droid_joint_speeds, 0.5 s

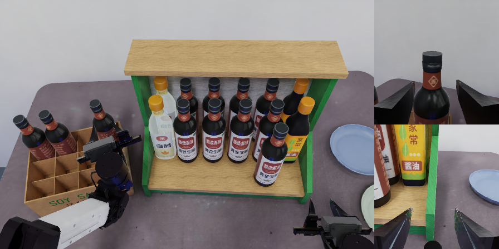R joints 3 31 6 12 4 0, 275 -297 136, 97 -1 -26, -1 -100 0, 46. L joints -18 94 43 57 -40 1, 455 274 232, 92 39 5, 39 -92 4, 46. Camera -21 3 871, 60 5 -80, 2 -100 -5

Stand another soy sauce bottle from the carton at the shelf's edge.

[0.00, 0.00, 0.00, 0.00, 0.00, 0.00, 0.47, 0.00, 0.00, 0.00, 0.00, 0.00, 0.00, 0.46]
